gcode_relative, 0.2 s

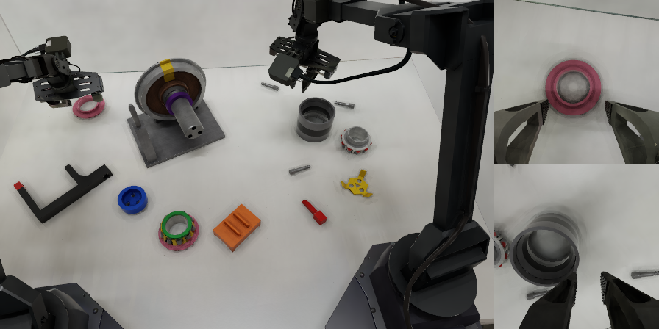R 475 -209 135, 1 0 -100, 67 74 1, 20. L 588 325 56, 44 4 -90, 6 -100 -1, 67. Camera -119 -3 715, 56 -8 -83, -15 -99 -1

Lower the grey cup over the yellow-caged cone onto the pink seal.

T1 G91 G1 X1.4 Y-5.6 Z-0.8 A0.1 B-0.3 C-0.6 S19.1
T2 G91 G1 X0.0 Y0.2 Z-0.4 A0.0 B0.0 C0.0 S67.2
